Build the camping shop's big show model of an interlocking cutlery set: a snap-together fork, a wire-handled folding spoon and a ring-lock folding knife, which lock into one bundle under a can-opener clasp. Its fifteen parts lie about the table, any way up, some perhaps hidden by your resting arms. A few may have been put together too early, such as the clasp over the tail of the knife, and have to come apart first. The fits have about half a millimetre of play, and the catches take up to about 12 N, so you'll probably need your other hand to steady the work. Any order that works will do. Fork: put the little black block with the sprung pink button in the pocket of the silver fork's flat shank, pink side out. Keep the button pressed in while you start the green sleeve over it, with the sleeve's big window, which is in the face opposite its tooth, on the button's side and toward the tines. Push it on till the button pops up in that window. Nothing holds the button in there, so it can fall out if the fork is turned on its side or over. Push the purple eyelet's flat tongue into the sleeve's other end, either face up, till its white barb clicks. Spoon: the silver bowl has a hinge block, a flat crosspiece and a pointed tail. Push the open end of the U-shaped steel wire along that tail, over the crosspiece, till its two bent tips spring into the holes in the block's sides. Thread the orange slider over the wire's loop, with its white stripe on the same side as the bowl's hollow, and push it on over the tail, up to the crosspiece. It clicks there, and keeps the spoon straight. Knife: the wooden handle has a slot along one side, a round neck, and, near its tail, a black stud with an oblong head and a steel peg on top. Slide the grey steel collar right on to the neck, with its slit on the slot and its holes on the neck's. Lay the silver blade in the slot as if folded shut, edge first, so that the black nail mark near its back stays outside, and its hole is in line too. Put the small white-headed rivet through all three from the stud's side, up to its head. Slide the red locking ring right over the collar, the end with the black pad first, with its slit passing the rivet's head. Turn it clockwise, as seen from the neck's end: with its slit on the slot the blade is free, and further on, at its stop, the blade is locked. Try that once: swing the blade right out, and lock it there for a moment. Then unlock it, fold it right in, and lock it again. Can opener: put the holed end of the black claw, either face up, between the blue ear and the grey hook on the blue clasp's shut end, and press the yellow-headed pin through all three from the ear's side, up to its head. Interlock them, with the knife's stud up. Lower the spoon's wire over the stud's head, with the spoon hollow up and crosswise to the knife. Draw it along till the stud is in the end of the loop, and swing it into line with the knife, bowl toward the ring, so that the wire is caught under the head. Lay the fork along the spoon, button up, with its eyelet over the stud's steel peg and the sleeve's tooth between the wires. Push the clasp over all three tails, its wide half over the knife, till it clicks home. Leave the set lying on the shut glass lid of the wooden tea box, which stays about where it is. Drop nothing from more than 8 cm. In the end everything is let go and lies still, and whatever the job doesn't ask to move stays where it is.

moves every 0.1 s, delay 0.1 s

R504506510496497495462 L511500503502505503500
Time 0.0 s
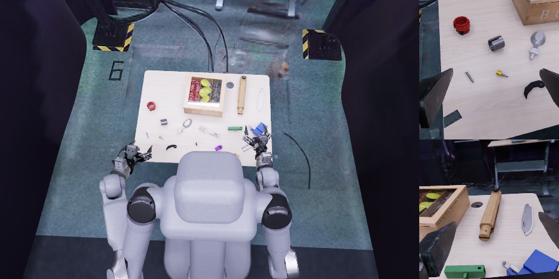C572 R558795364490525596600500510089e576774202 L418797340524556580596501471088e424759192

R509512521492495490462 L522500506505509506500
R508504518499489470471 L532501508506512508500
R503498508506483454489e570480524 L534501509506513509500e477488500
R496501500507481449500e574468523 L536501509506514509500e474490503
R495502498507480448500 L536502507506514509500
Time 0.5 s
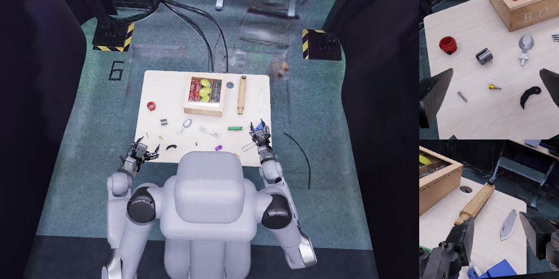C572 R562798370490532594578444527051e598770214 L432797344532551580586519453088e417757193

R494503498507480449500 L536501508507514508500
R496502499507480449500 L536500509507514508500
R496503499506481450500 L535501509506513508500
R497503499506481449500e534469534 L534501509506513509500
R496502499507480449500e525473530 L534501510507514509500
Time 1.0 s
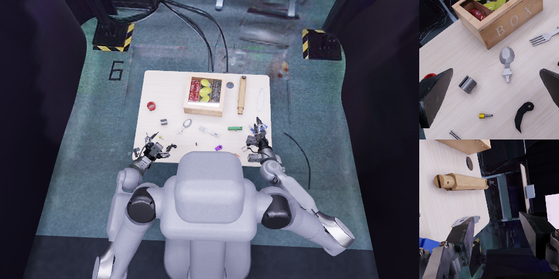C572 R562799369489532594499405532051e624754228 L447797347542547577570537439088e409757198

R498502499507481450500 L535501510507514508500
R505510511499486466500 L534502509506513509500
R510517523491491481500e505499523 L534501509507513509500
R514514532490493485500e499508522 L535500509507514508500
R516511534491494486500 L534501509506514509500
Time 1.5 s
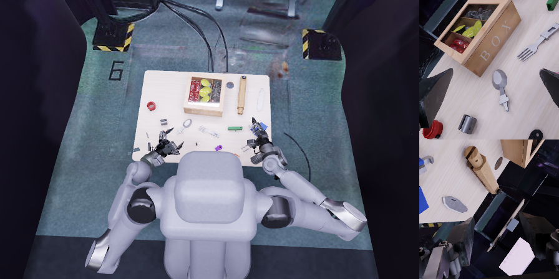C572 R565806375486547587433431526051e632747244 L466797352554545571544557431088e399762212

R515512534491494486500 L533501510507513509500
R514514533490494486500 L534500510507513509500
R512515533490493486500 L534501509506514509500
R512515533490493486500 L534500509507514509500
R512516533490494486500 L534501510507514509500
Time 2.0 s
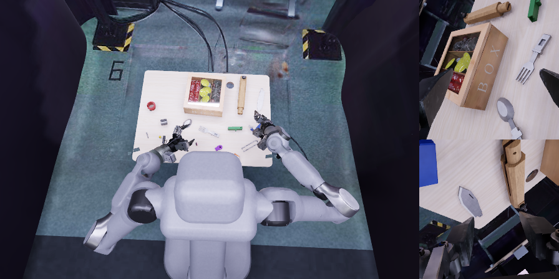C572 R571815388489565575416454528051e630752257 L482797356561547564519570431088e393768227

R511516533490494486500 L534502509507514509500
R509518532490493486500 L533501510507513509500
R509519531490493487500 L533501509506513509500
R505511520494497492500 L521499506504508505500
R504510517495498493500 L517499506504507504500
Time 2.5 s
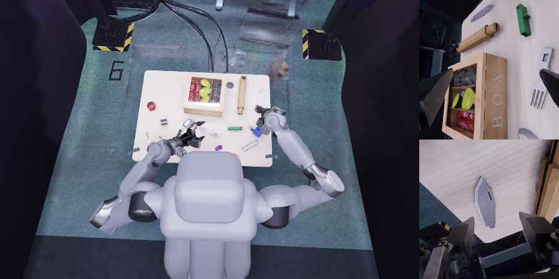C572 R578824402499580560405481524051e622759278 L499798360568549555492579439088e393776247

R504515514493496492500e491494530 L519502506504508505500
R504515516493496492500e492490532 L520500507504508505500
R505508511496497494500 L513500504503505503500
R501508508497498496500 L510500503502504503500
R501510506498499497500 L510502503502504503500
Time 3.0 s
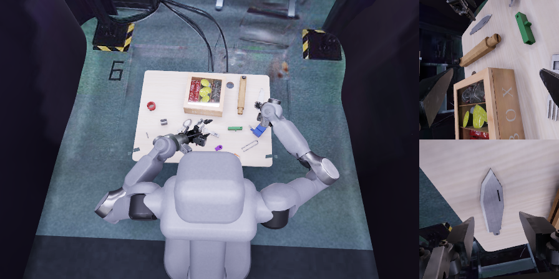C572 R579829407505585553402493519051e619757289 L506798361570551550480581445088e395779255

R500510506498499498500e500489514 L510500503502503502500
R500508504e503485514 L508501502501503502500
R504505505499499497500 L507500502501503502500
R502505504 L505500503501502502500
R500506503499499499500 L506501502501502502500
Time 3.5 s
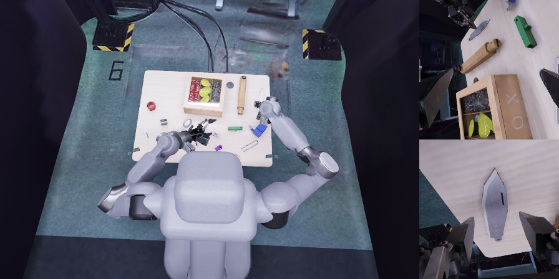C572 R580833410507586551402498518051e618754294 L510798362570553548474582448088e397780260

R500506503498499499500e500489511 L506501502502502502500
R500505502e502487511 L505501501
R502501503 L503501500
R502500501
hold
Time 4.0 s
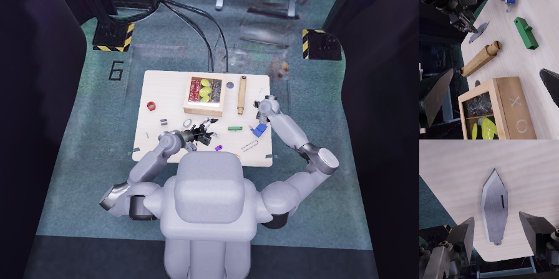C572 R580835411508587549401499517051e618752297 L512798363570553547471582450088e398781262

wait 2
R501506502
R502510505
R501509504
R500507503
R499506504e499492508
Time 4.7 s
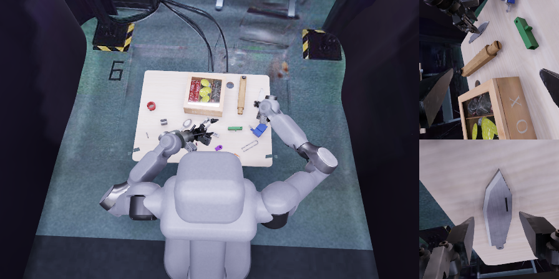C572 R581838412507587549402499517051e617752298 L512798363570553547471582450088e398781262

R500507504e499491510
R502504503
R502505503
R500506504
R499504503
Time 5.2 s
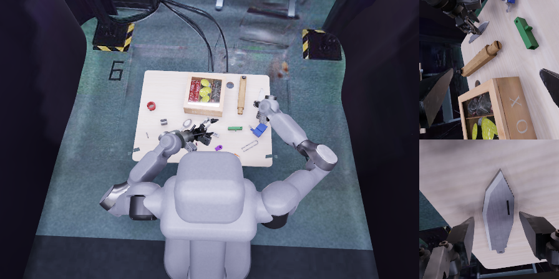C572 R581841414507587549402499517051e617750301 L512798363570553547471582450088e398781262

R500502502e500494506
R499502502e500492506
hold
hold
hold
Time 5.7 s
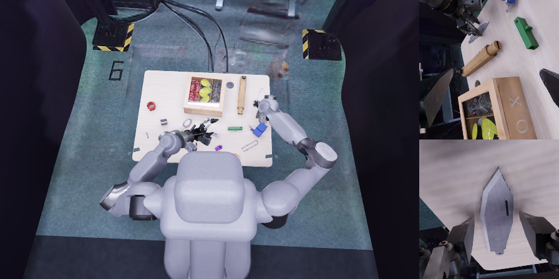C572 R581841414507587549401499517051e617748302 L512798363570553547471582450088e398781262

hold
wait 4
R500501499500501499460
R500501499500501499460
R498501499500500500460
R497501499500499500465
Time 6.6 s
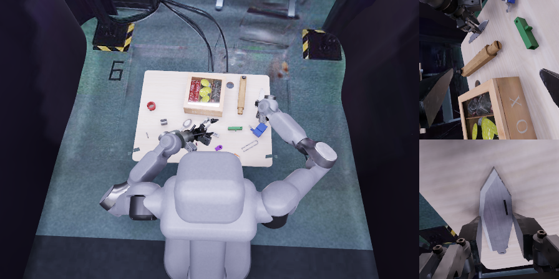C572 R582841415509586549402500518035e617748302 L512798363570553547471582450088e398781262

R497501498500499500465
R498501498500500501465
R498501499
R498501499
R498501499
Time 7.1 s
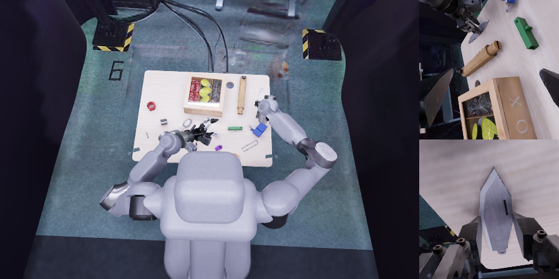C572 R581841415509586550402499518035e617748302 L512798363570553547471582450088e398781263

R498501499
R498501499
R498501499
R498501499
R498501499
R499490499 L501500506503501501460
R498478499 L502499511506502503460
R497465500500499502490 L502500513506502504460
R494457503501500504490 L503500512506501503460
R495462503501500504490 L503500510506501502468
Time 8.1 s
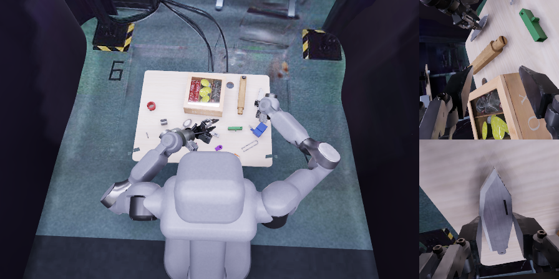C572 R579832412505588547402496518035e619745301 L512798368569552551467585459038e399781265

R486468499501500505490e508483501 L504501509505501503479
R480472495500500506490e508483501 L503501511506501503492
R478473495500499506490 L503501510506502503500
R477476494500500506490 L503503509505501503500
R474478492500500507490 L504501511506501503500
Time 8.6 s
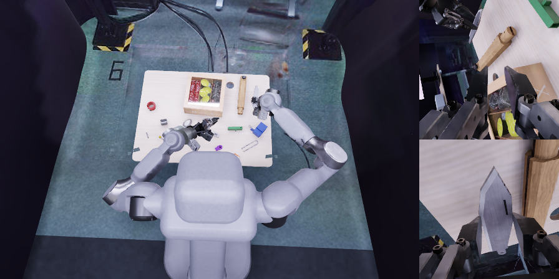C572 R569822409495589546403485518035e622740301 L514798373568549555463587468018e400782268

R473479493500500507490 L504501509505501502500
R474481492500500506490 L503502510505501503500
R472482491500500506490e502494502 L504502510506502503500
R472483491500500507490e501494502 L505502510506502503500
R473484492500500506490 L504503510505501503500
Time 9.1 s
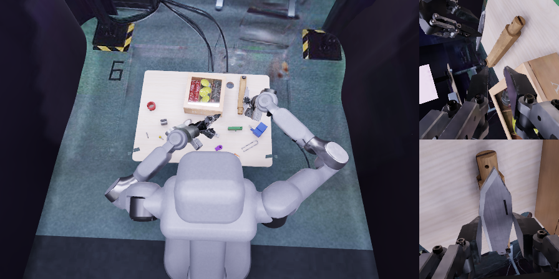C572 R553815403483588544405473518035e622740301 L516798378567546559458588478018e402783271

R472486491500500506490 L505503509505501503500
R470486491500500507490 L505503509505501503500
R474488491500500506490 L506504507504501502500
R479490494500500505490 L505504506504501502500
R482492495500500504490 L504504505503501502500
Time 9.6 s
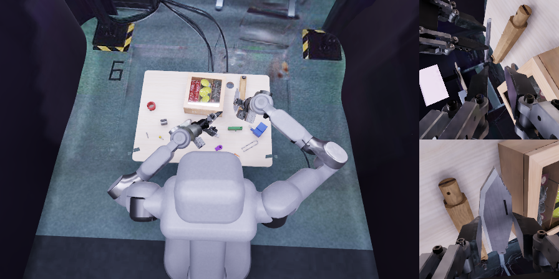C572 R538810398472586542410461518035e622740302 L519800383565543562453588488018e404784274

R486493497501500503490 L504503504
R489493497 L503502503501500501500
R493494499501500502490 L502501502
R494494500 L502501502
R495495501500500501490 L502502502
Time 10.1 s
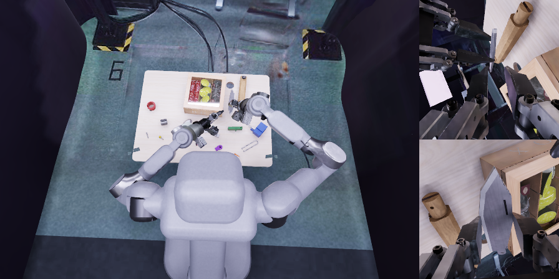C572 R532809396468585542411458518035e621741302 L520801384565543563452587490018e405784275

R495495500 L502502502
R496495501501500501490 L502502502
R496494501 L502501502
R496495501501501501490 L502502501
R497495501 L502501501
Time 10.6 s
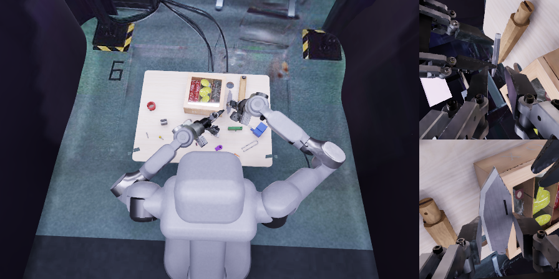C572 R529808394466585541412456518035e621742302 L521801385565543563452587490018e406785276

R499496502
R501496502
R502496503
R502496503
R502496503
R502497503
R502496503
R502497503
R502497503
R502497502
R502497502
R502497503
R502497503
R502497503
R502497503
R502497503
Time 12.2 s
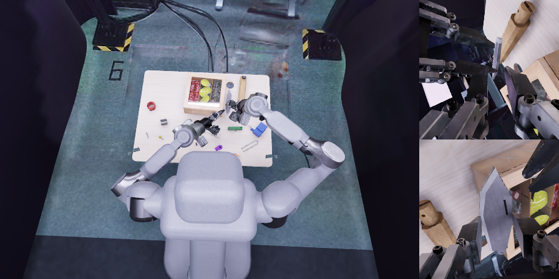C572 R529808394466584541412456518035e620742302 L521801386565543563452587490018e407785276

R501498502
hold
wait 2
L503503502502499499500
L507505503502497498500
L506507500
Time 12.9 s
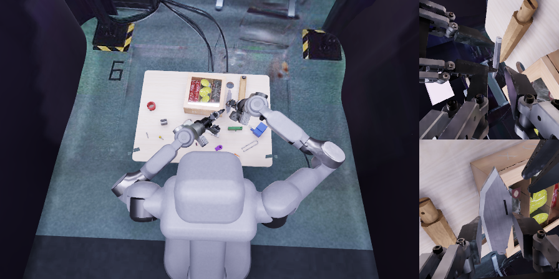C572 R529807395466584542412456518035e620742303 L522802387564541565453588491018e408785276

L505504501
L503503505
L504502505
L502502503
L503502503
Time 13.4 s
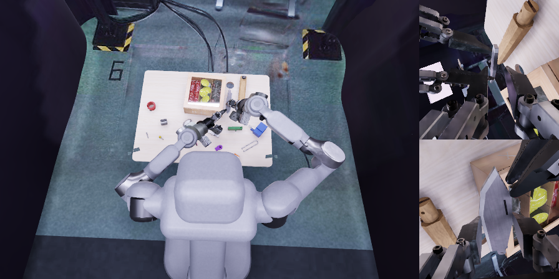C572 R529807395466584542412456518035e620742303 L524804388564541565454588490018e410787276

L504502504
L503501504
L502501503
L502500502
hold
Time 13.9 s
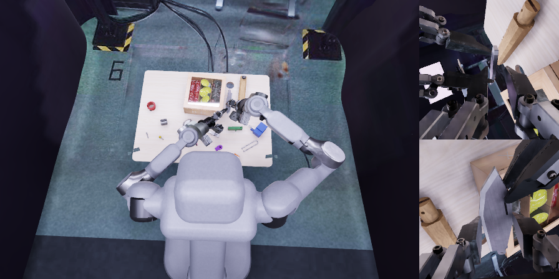C572 R529807395466584542412456518035e620742303 L526805389564541565454588490018e412787277

hold
hold
hold
L500500500501500500482
L500500500501500500482
L499501499500500500489
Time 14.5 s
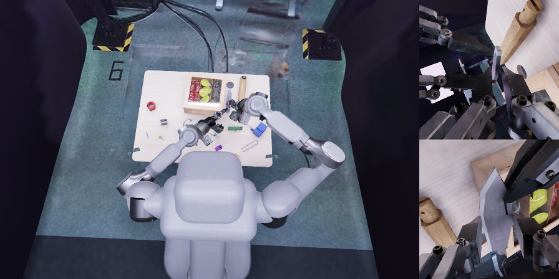C572 R529807395466584542412456518035e620742302 L526804389564540565454588491003e412787278

hold
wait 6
R501500500500500501521
R501500500500500501521
R501500500500500500519
R499501499500499500507 L501499501
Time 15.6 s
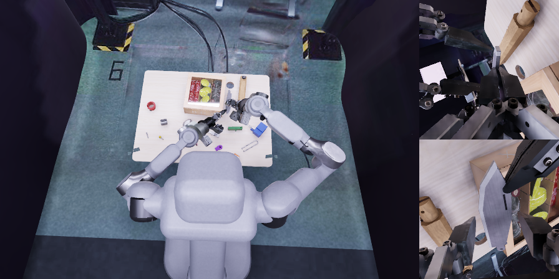C572 R529807395466584542412455518054e621741302 L526805389564541565454588490003e412787277

R499501499
R499501499
R499502498 L501498501
R499501498 L501498501
R502494495 L494497498502508501497
R505487491 L487495495503515502497
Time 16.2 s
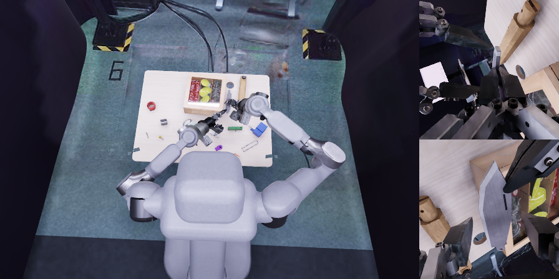C572 R529807394466584542412455518055e621740303 L527804387568540562454588494003e409785278

R510476494498499496500 L476494499504516504497
R511469497497499492500 L478492499504517503497
R516473512499498491500 L479493499504517503497
R521484521498497491500 L478495500504517503497
R518496516498499494500 L485496502503510502497
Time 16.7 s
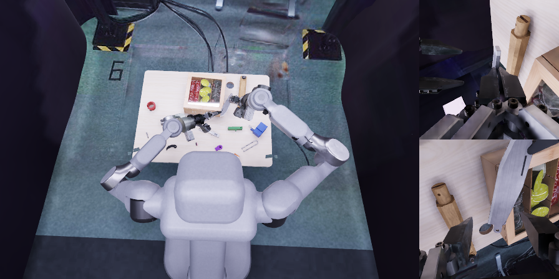C572 R536797395474589538408466517055e621736305 L518802384581540542451586513003e397776284

R513506517499499495500 L485498502503509503497e479474518
R515518518497498493500 L487496495503514502497e476468523
R513516515497499494500 L485498501503510503497
R511519514498499493500e490492514 L486499500503510503497
R512525516497498492500e486492517 L487497494503515503497e488474520
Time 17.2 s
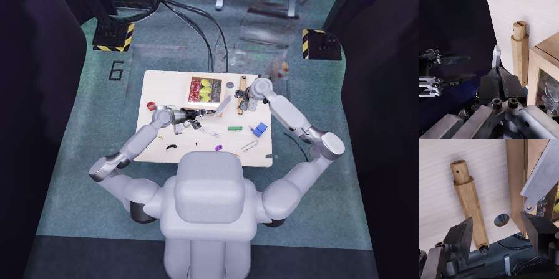C572 R544801403483593534404476517055e617734311 L511800382587541526452583528003e388764292

R509521512497499493500 L485498501502510503497e487472520
R508522512497499493500 L485499501502510503497
R507527512497498492500 L486499495503514503497
R506525509498499494500e487495513 L486499501503510503497
R503522505498499495500e489492512 L487499501502508503497
